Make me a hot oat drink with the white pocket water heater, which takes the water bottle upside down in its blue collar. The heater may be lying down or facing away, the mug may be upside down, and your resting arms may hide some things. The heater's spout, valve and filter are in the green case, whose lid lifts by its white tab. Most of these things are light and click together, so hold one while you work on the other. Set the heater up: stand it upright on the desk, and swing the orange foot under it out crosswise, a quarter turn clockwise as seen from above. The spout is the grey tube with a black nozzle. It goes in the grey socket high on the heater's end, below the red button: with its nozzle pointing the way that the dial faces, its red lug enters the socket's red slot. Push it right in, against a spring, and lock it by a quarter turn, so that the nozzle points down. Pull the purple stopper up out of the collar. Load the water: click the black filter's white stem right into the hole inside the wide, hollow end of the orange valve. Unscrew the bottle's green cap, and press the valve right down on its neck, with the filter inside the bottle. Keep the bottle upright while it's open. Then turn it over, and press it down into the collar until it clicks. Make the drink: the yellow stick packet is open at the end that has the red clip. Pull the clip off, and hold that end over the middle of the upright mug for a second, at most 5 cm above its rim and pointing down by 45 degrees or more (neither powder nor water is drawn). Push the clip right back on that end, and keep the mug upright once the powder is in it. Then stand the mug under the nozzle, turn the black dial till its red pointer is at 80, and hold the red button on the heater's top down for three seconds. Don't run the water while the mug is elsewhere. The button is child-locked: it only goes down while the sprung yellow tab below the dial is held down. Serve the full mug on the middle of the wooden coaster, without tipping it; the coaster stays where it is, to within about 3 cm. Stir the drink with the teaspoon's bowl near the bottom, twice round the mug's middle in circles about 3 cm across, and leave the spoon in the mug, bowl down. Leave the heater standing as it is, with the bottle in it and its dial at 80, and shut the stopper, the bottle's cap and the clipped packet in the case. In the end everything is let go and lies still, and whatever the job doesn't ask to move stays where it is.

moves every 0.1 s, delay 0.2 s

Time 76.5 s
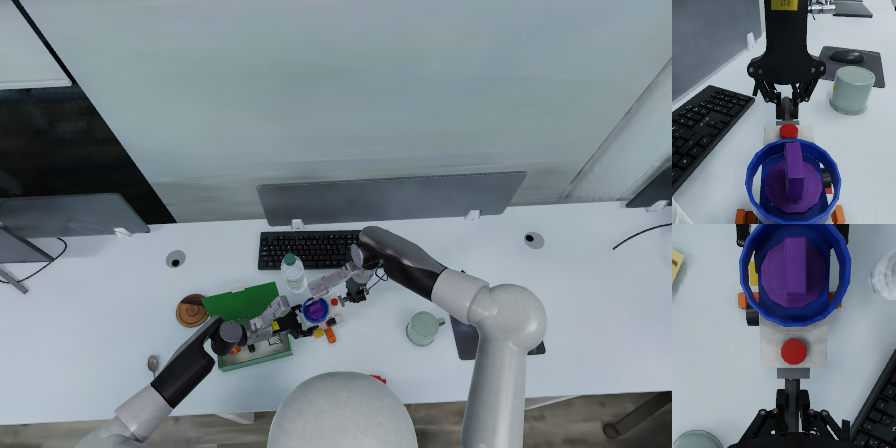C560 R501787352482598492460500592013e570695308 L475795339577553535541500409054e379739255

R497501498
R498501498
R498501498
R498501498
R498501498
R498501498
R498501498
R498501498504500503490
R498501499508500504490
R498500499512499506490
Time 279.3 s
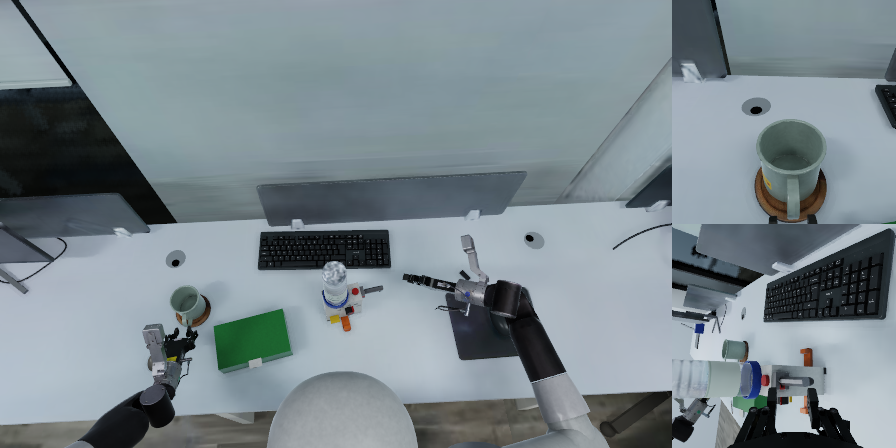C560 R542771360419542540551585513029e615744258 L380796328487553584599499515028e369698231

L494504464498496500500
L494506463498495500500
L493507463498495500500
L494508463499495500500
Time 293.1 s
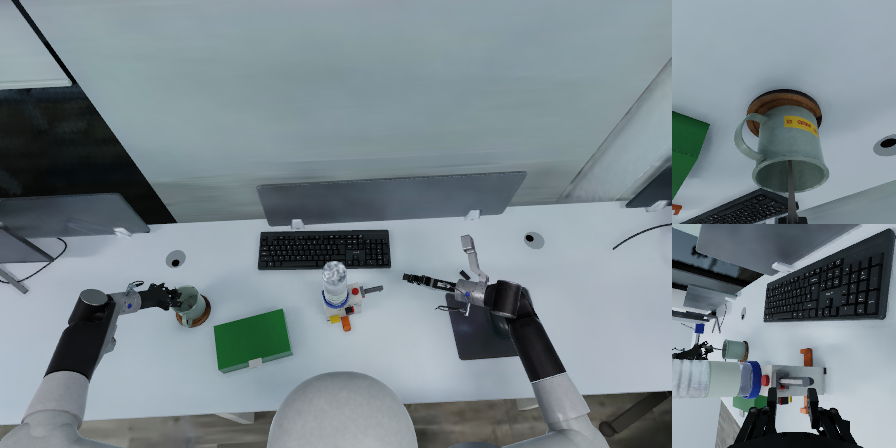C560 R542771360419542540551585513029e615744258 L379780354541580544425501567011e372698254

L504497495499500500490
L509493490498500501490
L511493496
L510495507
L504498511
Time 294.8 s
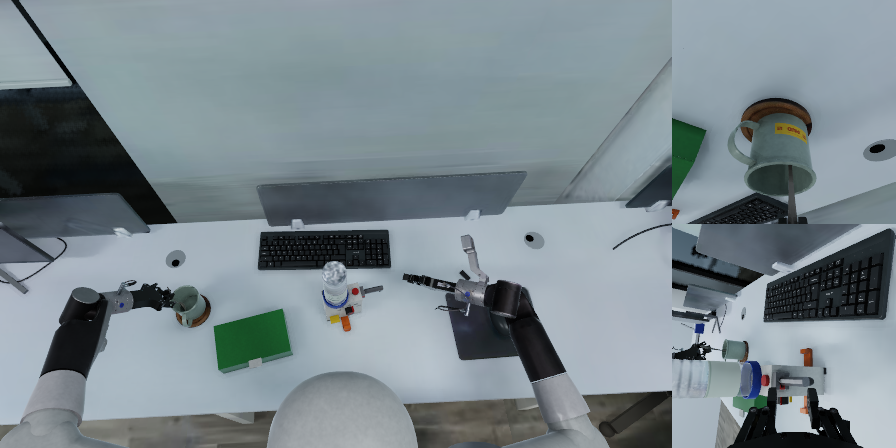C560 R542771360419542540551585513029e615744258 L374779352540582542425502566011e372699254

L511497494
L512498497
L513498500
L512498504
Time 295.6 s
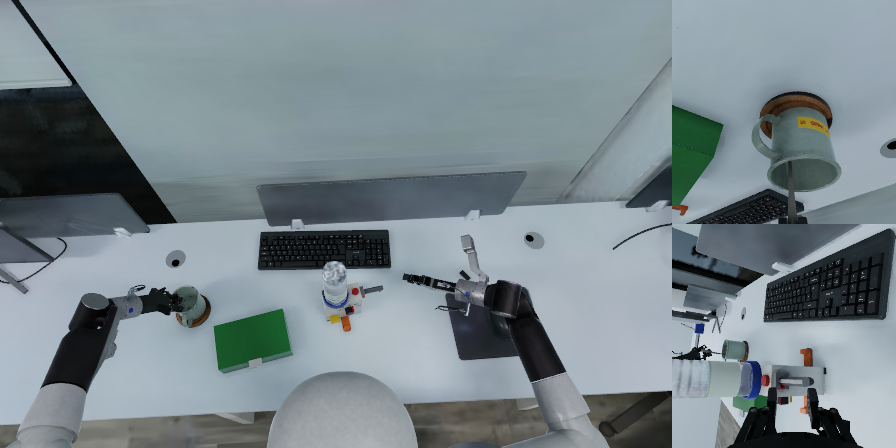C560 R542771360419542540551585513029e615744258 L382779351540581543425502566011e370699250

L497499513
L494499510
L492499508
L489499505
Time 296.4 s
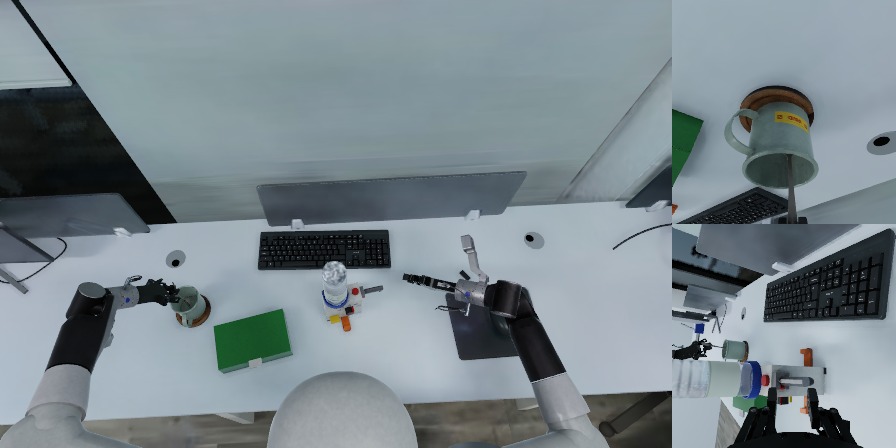C560 R542771360419542540551585513029e615744258 L376778356540581543425502566011e372698257

L494499488
L501498488
L504498489
L508498491
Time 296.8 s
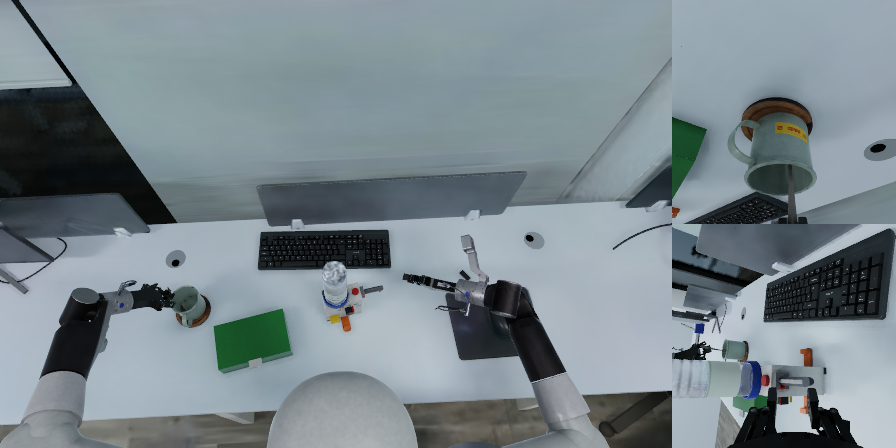C560 R542771360419542540551585513029e615744258 L375779351540581542425502566011e371699253

L510498493
L512497497
L513498500
L512498504
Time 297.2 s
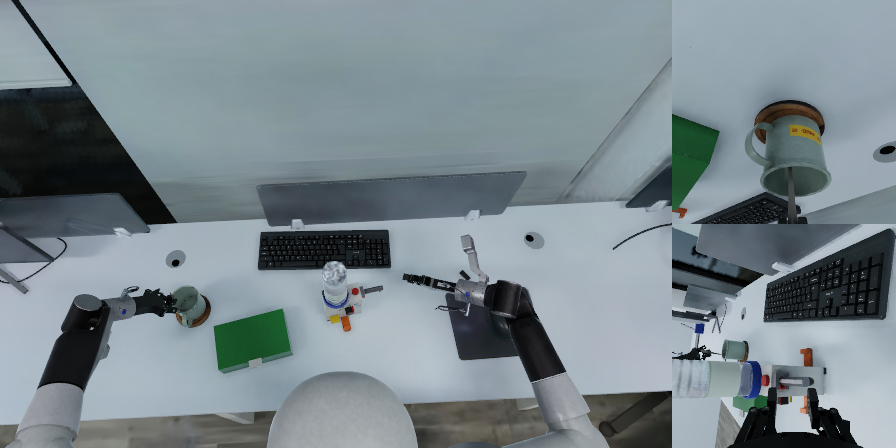C560 R542771360419542540551585513029e615744258 L378779349540581542425502566011e370700249

L511498507
L509497512
L507499513
L501499513
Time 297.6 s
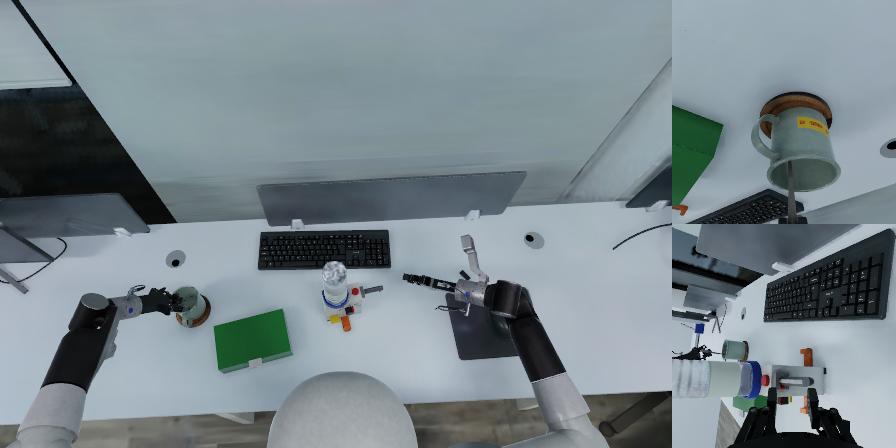C560 R542771360419542540551585513029e615744258 L382779351540581543425502566011e370699250

L497499513
L494499511
L491499509
L490502499505501495490
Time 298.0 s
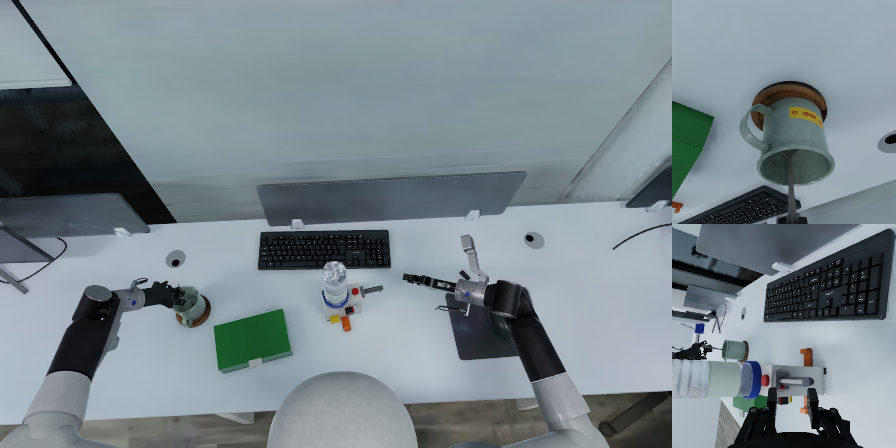C560 R542771360419542540551585513029e615744258 L381779355540581543425502566011e372699254

L491504491510501491490
L487508483511499489490
L488507483511499489490
L489507484510499490490
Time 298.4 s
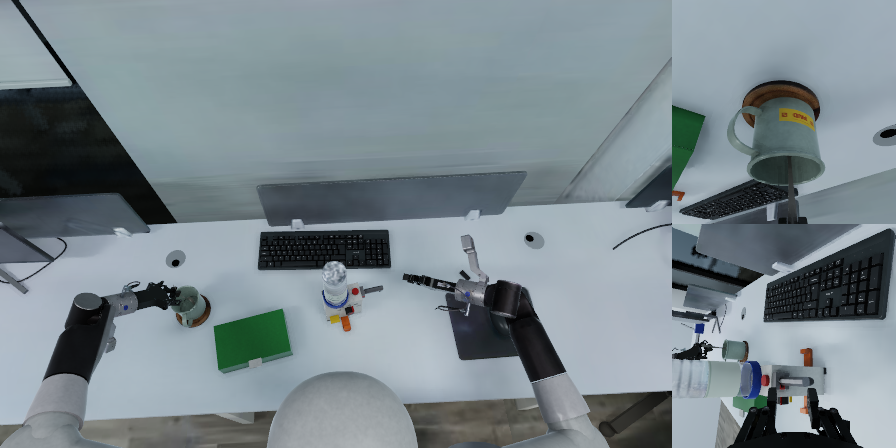C560 R542771360419542540551585513029e615744258 L377780353550569553426502568011e371702252

L490507487508499492490
L492506490506500494490
L495504494504500497490
L496503495503500497490
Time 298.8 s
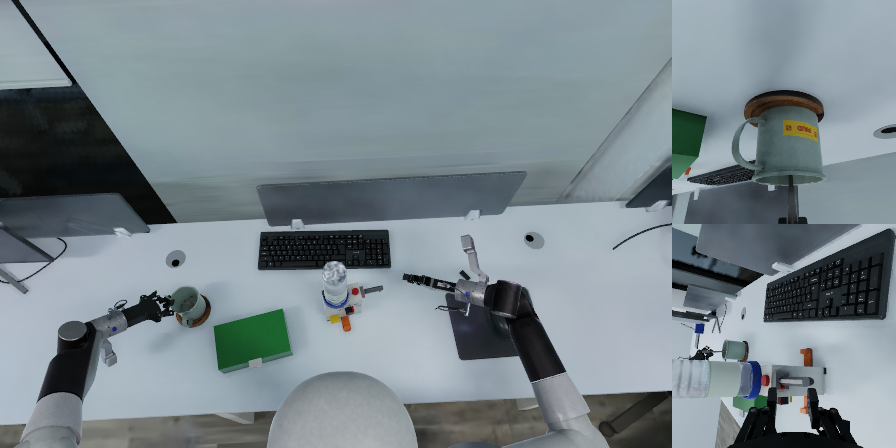C560 R542771360419542540551585513029e615744258 L374781348557556560426502568011e370706249

L496503494503500496490e502497507
L496504493504500496490e502497509
L497503494504501497490
L496503494504500497490
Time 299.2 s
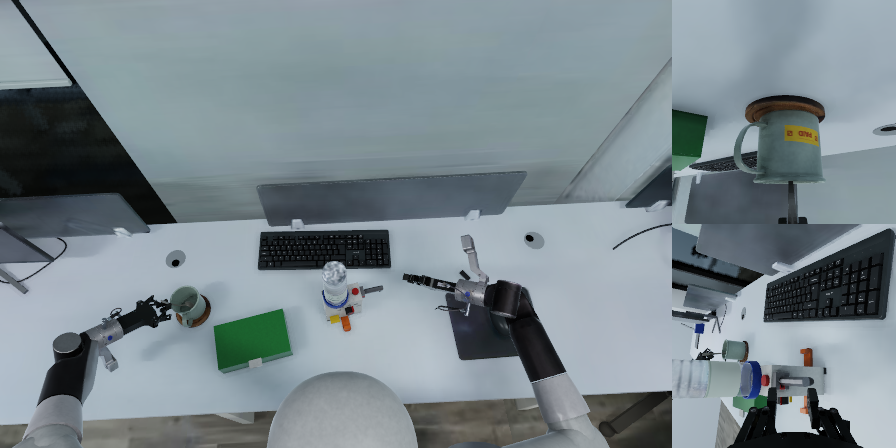C560 R542771360419542540551585513029e615744258 L372782347559550563426503567011e370707250

L497504496
L500502499e502498507
Le502497507
hold
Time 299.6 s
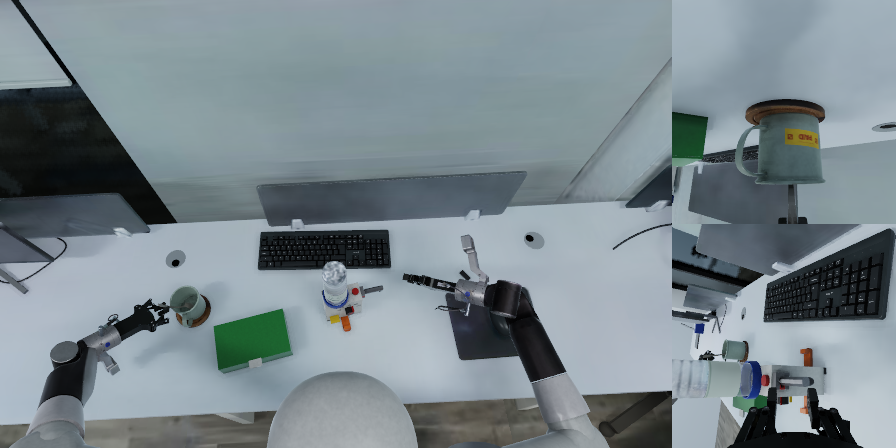C560 R542771360419542540551585513029e615744258 L371783345560545566426502567011e370707252

hold
hold
L500500500500501500522
L500500499500501500522
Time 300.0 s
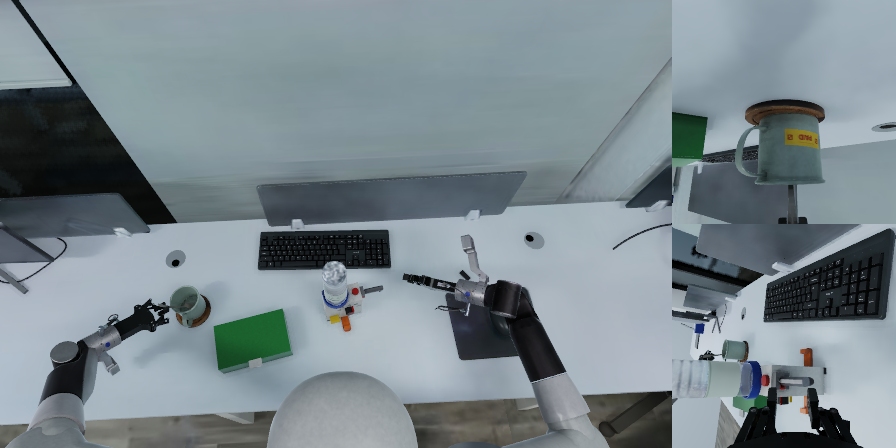C560 R542771360419542540551585513029e615744258 L371783345560546565426502567011e371706253

L500500500500500499518
hold
hold
L500498501
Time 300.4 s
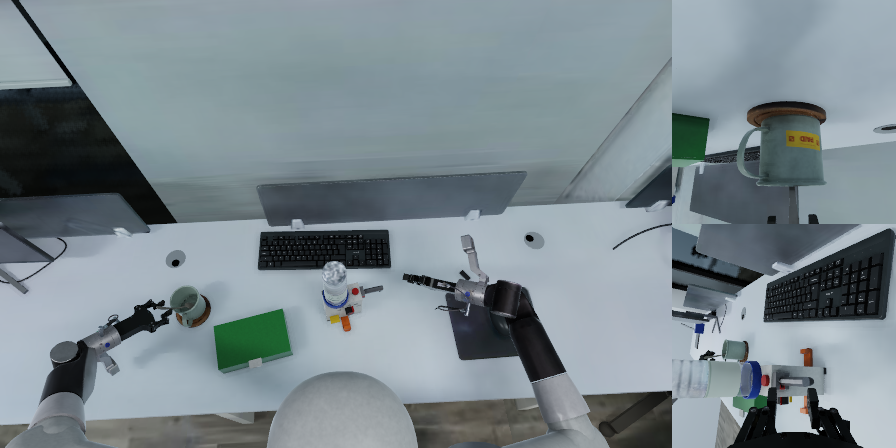C560 R542771360419542540551585513029e615744258 L371783345561546565426503567031e371706253

L500498501
hold
hold
L492493491
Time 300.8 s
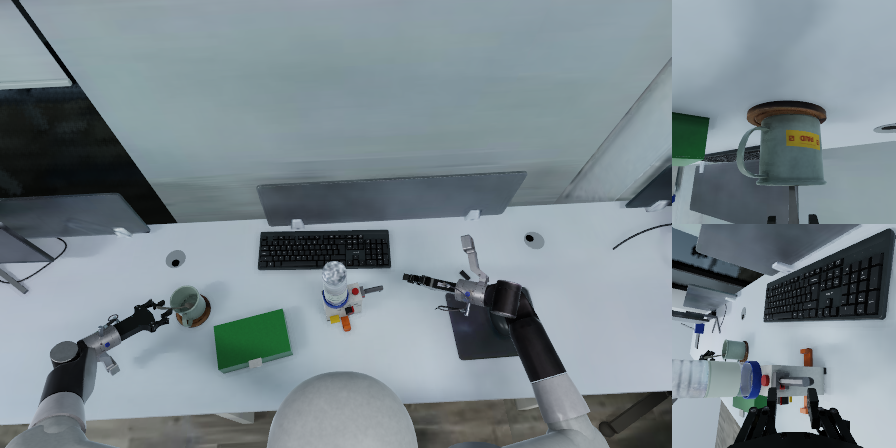C560 R542771360419542540551585513029e615744258 L371783344561546564427503568031e370706251

L483487483
L477478481
L476473483
L476462490
L476455494
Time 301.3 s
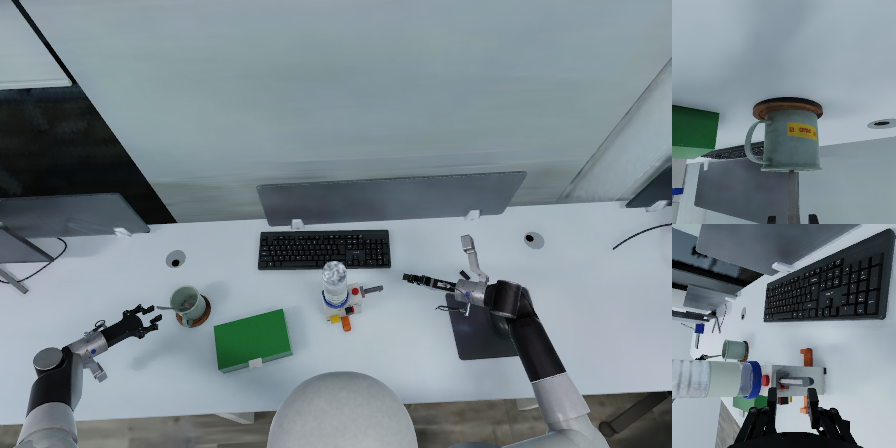C560 R542771360419542540551585513029e615744258 L364776338562546564427504568031e369705247

L486468500
L494487502
Le500496502
hold
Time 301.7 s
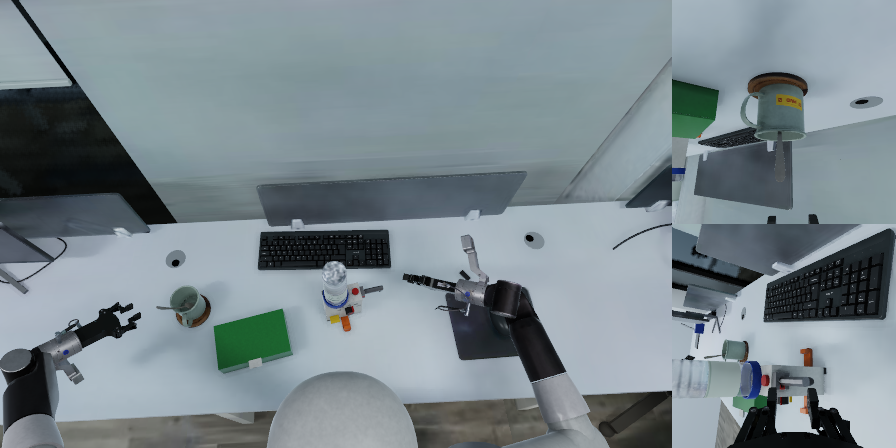C560 R542771360419542540551585513029e615744258 L359765336561545565426503567031e369704242

hold
hold
hold
hold
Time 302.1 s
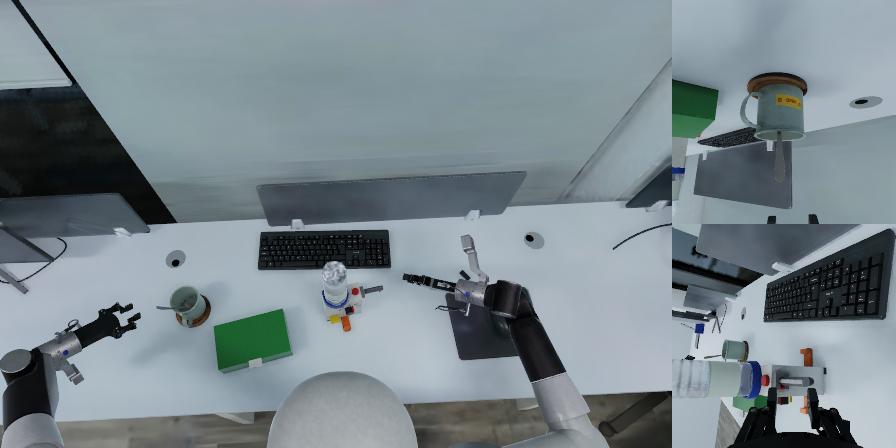C560 R542771360419542540551585513029e615744258 L358765336561545565426503567031e369704242

hold
hold
hold
hold
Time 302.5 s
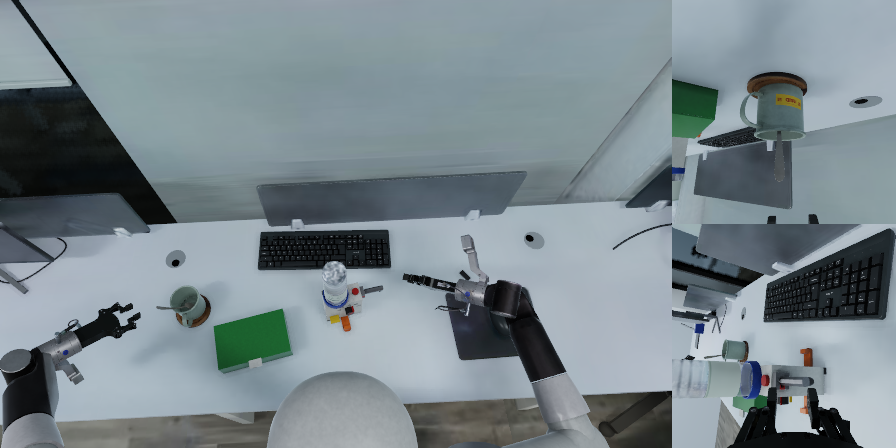C560 R542771360419542540551585513029e615744258 L358765336561545565426503567031e369704243

hold
hold
hold
hold
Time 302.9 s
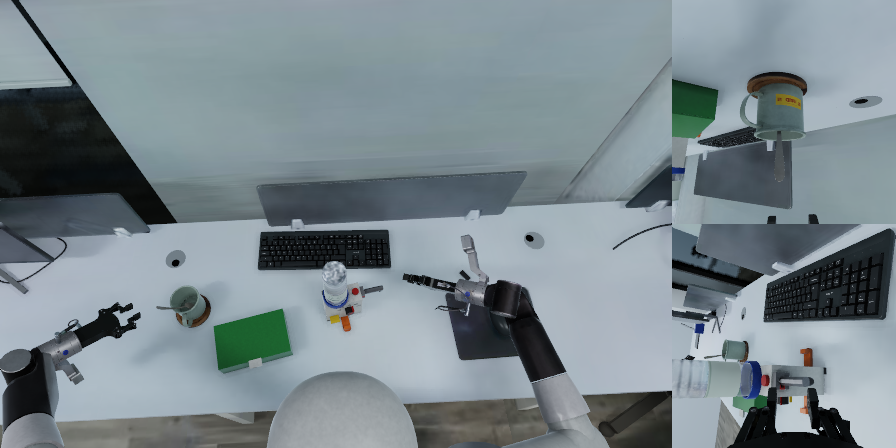C560 R542771360419542540551585513029e615744258 L358765336561545565426503567031e369704243

hold
hold
hold
hold
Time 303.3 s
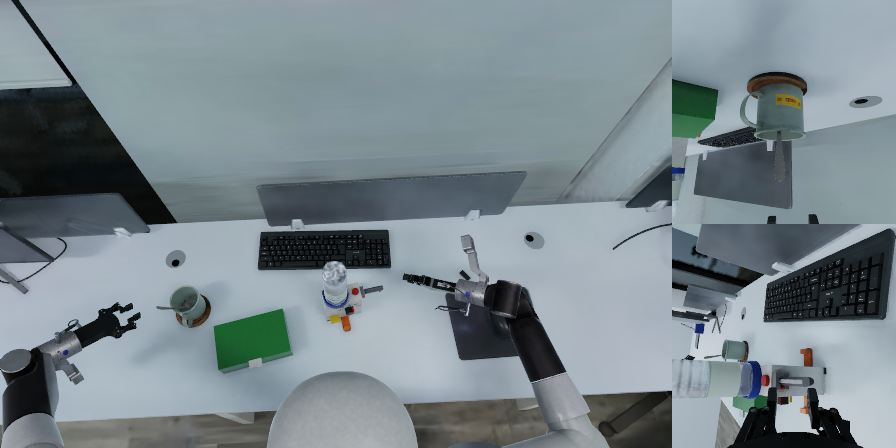C560 R542771360419542540551585513029e615744258 L358765336561545565426503567031e369704243

done
